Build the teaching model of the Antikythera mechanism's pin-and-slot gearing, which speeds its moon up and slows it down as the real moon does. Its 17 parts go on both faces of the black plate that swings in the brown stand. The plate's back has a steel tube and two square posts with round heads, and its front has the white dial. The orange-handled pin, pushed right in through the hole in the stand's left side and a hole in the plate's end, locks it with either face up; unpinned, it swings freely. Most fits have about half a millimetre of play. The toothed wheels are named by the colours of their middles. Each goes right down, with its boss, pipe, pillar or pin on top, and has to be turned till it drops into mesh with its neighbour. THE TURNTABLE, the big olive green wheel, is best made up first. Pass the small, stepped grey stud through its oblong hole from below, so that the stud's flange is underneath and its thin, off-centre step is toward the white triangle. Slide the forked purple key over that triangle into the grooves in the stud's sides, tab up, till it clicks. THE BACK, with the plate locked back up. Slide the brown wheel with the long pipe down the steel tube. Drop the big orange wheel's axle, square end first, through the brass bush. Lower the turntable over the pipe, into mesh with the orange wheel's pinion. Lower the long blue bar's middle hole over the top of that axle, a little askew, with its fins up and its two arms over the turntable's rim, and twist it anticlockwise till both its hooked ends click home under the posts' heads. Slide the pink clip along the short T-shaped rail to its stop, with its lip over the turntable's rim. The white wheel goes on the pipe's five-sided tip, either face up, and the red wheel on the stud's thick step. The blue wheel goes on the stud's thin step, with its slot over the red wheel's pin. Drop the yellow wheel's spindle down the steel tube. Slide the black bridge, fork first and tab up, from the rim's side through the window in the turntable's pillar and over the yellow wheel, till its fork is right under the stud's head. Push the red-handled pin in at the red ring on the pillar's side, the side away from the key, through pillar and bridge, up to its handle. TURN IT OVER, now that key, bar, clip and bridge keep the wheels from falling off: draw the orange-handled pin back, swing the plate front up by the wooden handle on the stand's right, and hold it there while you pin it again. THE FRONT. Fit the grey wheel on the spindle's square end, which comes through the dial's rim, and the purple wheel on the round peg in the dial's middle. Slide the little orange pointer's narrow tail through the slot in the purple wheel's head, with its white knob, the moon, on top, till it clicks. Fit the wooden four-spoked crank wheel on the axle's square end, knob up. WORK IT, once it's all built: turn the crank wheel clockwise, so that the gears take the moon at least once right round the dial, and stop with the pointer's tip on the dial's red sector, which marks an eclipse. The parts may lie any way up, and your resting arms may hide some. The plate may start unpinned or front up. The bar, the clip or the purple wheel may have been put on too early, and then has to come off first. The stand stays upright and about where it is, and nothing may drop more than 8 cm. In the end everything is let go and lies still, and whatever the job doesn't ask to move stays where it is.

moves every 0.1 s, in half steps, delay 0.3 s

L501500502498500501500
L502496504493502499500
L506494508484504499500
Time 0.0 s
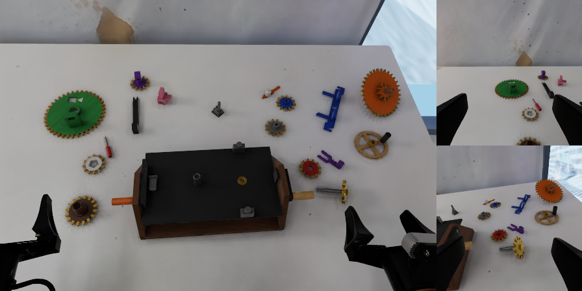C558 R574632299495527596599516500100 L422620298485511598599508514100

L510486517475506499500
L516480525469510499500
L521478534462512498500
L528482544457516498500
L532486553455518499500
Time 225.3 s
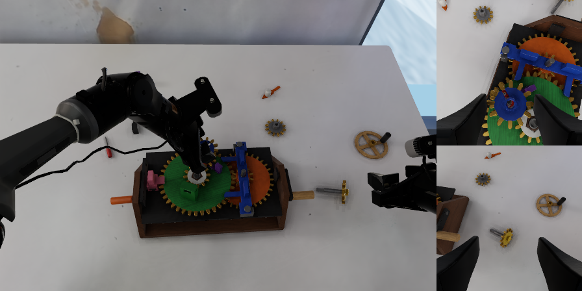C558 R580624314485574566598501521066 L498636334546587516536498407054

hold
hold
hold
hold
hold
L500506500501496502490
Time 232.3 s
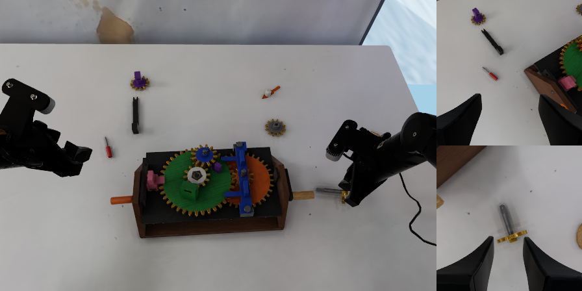C558 R571651323490599511552496585032 L434622322524579556591501459066

R496524502487474486500 L475510470505480496500
R500512500491484491500 L490508485503490496500
R501504497495490494500 L498508492
R502500495496494495500 L504508498
R502500495496496497500 L506508499
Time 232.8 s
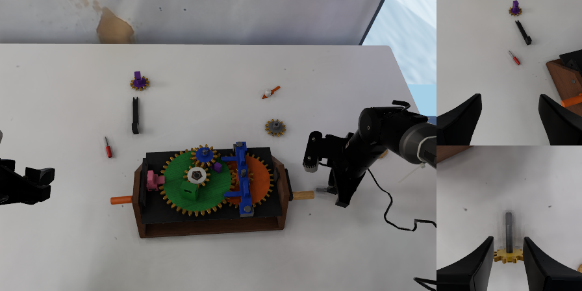C558 R568659325499600500531500595032 L424623313511575565598502481066

R502500495496496497500 L506508499
R502498495496496497500 L504508500
R503498496 L504504500
hold
hold
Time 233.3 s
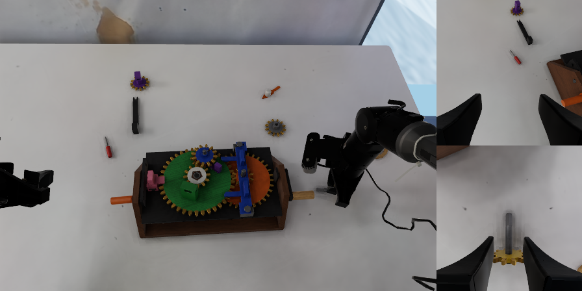C558 R569659324500600499530501595032 L424624312512575565598501481066

hold
hold
R500520500501500497500
R502538499499498494500
R503546501
R503548501
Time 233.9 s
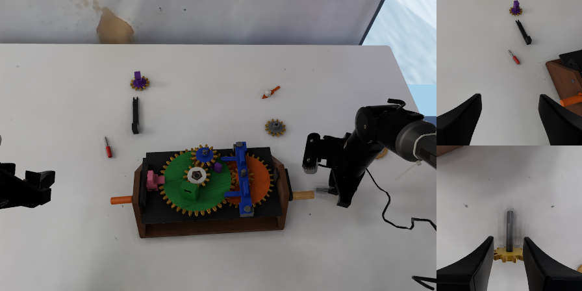C558 R569659324501600498529502596032 L424624312513575565598500481067

R501534502
R501524502
R500512500
R500508500
R499506498
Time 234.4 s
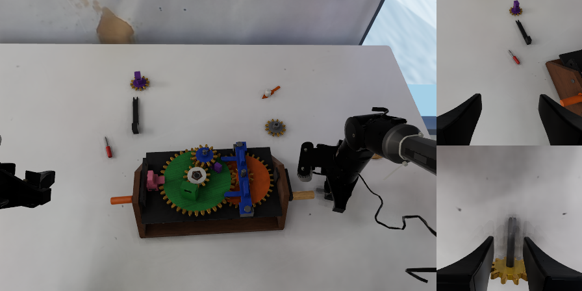C558 R569667324504600497526502596032 L424624312513575565598500481067

R499506498
R499506498503504501467
R500504500503502501467
R500502500502502499482
R500500500502500499491
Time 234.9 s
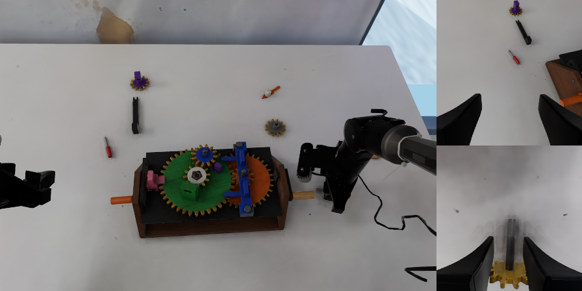C558 R569667324504600497527502596018 L424624312513575565598500481067

R500500500500500500491
R500502500500500500491
R500484500
R500466500
R500450500
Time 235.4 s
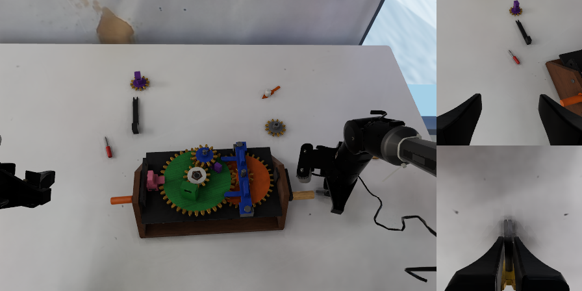C558 R569668324504600498528501596010 L424624312513575565598500481067

R498438501
R499450503
R498468501
R498480501
R498484501
R499484503
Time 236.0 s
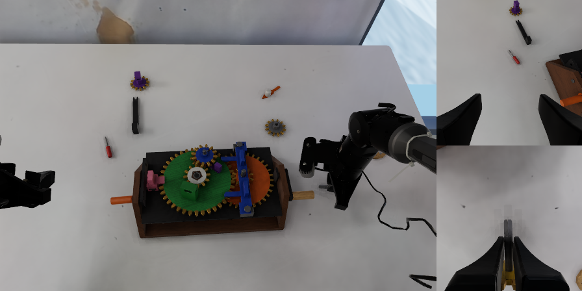C558 R569661324504600498528501596010 L424624312513575565598500481067

R499484503
R499486503
R500492500
R500496500
hold
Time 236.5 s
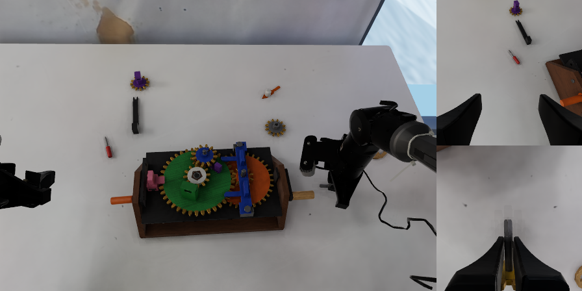C558 R569660324504600498528501596010 L424624312513575565598500481067

hold
hold
R474474519510514513491 L468510502493494517506
R447446537518530525491 L436522506484490532506
R421426553523544535491 L413518513484486545500
R409420556522550542491 L404512521486486553500
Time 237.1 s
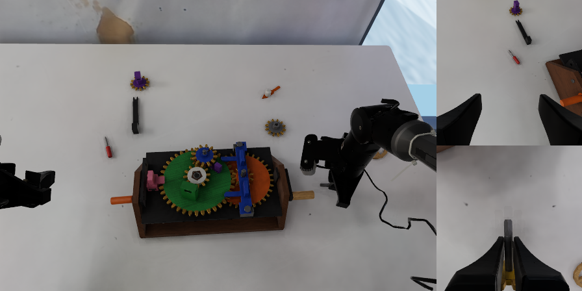C558 R569659325503600499528500596010 L424624312511575565598501481069

R403424553515552546491 L411494536494492556500
R400428550510554549491 L416480547501496557500
R398432546503554552491 L432466561509504556500
R397434544499552554491 L446454572514510553500
R397436544493548554491 L468446586520518550500
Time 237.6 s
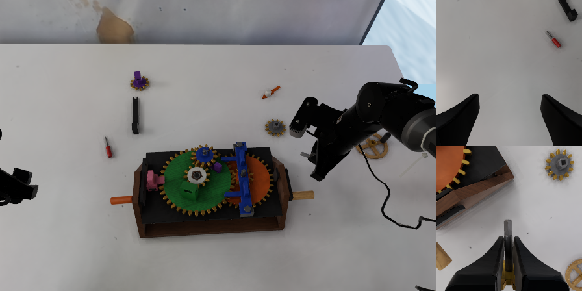C558 R550642337477596518560500580009 L405628317477580556592536486072

R399440544486548555491 L487442595522524547500
R400446541480546556491 L512440600525532543500
R402450540476544556491 L530442605525538539500
R404456537471542556491 L561450604523546534500
R405460538469540555491 L583458600520552528500
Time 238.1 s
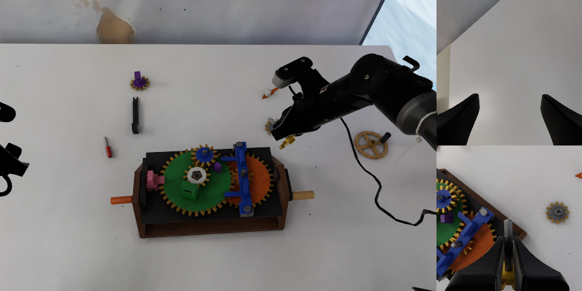C558 R531629345453585525576525559009 L400620332463564567575563481072

R409464537464538555491 L609472590516558524500
R411468540461536554491 L627482581511562519500
R415474540459534553491 L641492568508566516500
R418478541456532552491 L647498558505568515500
R422488541453530549491 L652502545508568516500
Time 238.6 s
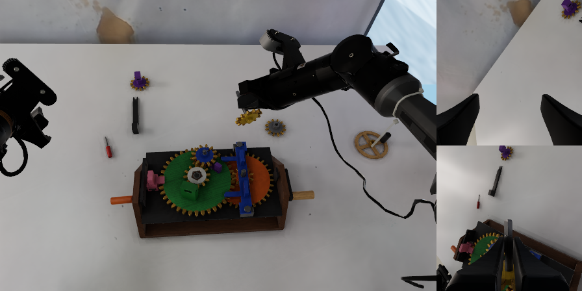C558 R512620352431568524572563530009 L416615351480550584551579466072

R424494541450530548491 L655504537508568516500
R429508541446528545491 L657508523508568516500
R431518542445526544491 L656510512507568514500
R437538543443526538491 L645516497503562512500
R441554544441526535491 L633520486501558511500
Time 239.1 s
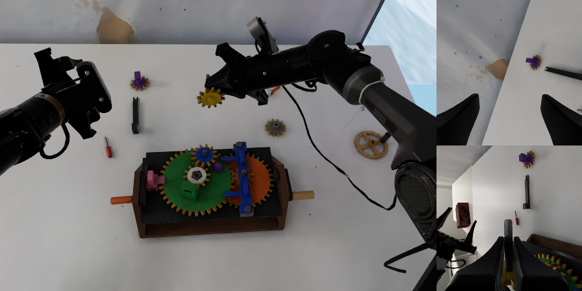C558 R495617360415548520547588489009 L449618360519548586522583449072

R451562541446524530491 L608522480497548508500
R458564538450522526491 L591522477496540506500
R471550532462518518491 L564516481495528504500
R479536526471514514491 L546510485497520504500
R488518517485510510491 L527500492498512501500
